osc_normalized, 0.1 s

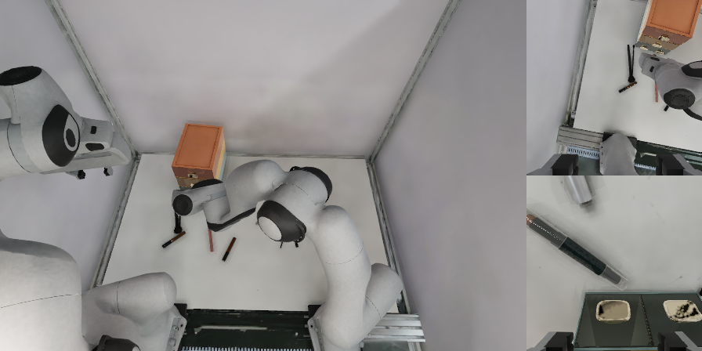R 457 196 97, 57 -5 -82, 9 100 1, 54. L 249 367 573, 0 0 -100, 18 -98 0, 51. Camera -165 -30 1181, 56 -2 -83, 0 -100 2

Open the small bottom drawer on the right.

[0.040, -0.009, -0.064, 0.000, 0.000, 0.000, -0.44, 0.000, 0.000, 0.000, 0.000, 0.000, 0.000, -0.32]
